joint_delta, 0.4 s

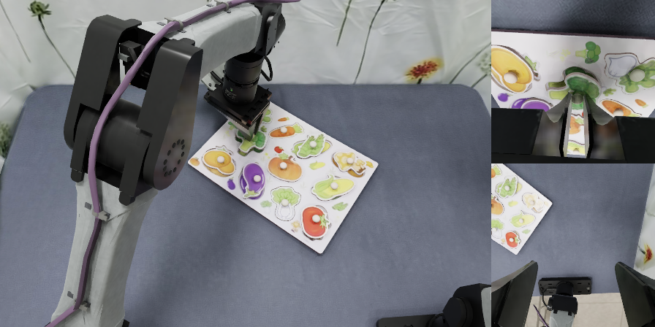R joints -12 85 110 -88 -5 -9, 269 -300 312, 46 -1 -89, -4 -100 0, 87. L joints -29 133 110 -67 -6 -79, 380 18 35, 6 8 -99, 77 -64 -1, 13. Camera -8 72 584, 50 -7 -86, -7 -100 4

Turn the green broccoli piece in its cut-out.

L499512497503495504497
